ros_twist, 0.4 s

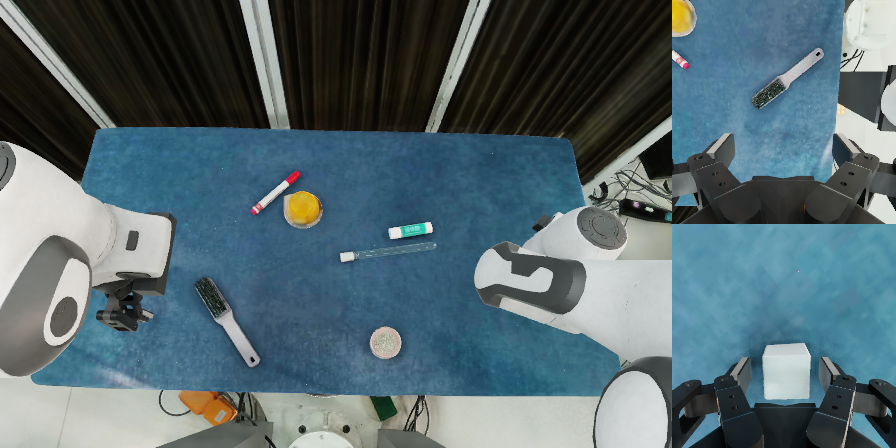R 434 -381 24, 0 0 -100, -59 -81 0, 60. L 328 250 302, -2 -1 -100, -100 -3 2, 85. Camera 209 -22 907, 35 2 -94, 6 -100 0

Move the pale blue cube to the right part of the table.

right_twist: {linear: {x: 0.000, y: 0.000, z: 0.096}, angular: {x: 0.00, y: -0.01, z: 0.00}}
right_gripper: {position: 0.085}
left_twist: {linear: {x: 0.000, y: 0.000, z: 0.000}, angular: {x: 0.00, y: 0.00, z: 0.00}}
left_gripper: {position: 0.085}
